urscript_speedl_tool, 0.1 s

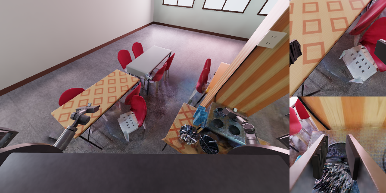R 831 847 539, 24 48 84, 90 21 -37, 22. L -532 863 584, 0 67 74, 100 -3 2, 96. Base. Camera 1200, 0 77 64, 100 0 0

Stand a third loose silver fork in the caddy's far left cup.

speedl(in_tool([0.032, -0.026, -0.140, 0.00, 0.00, 0.00]), a=5) # right
rq_move(197) # right
speedl(in_tool([0.000, 0.000, 0.000, 0.00, 0.00, 0.00]), a=5) # left
rq_move(0) # left
set_base([0.000, 0.000, 0.00])
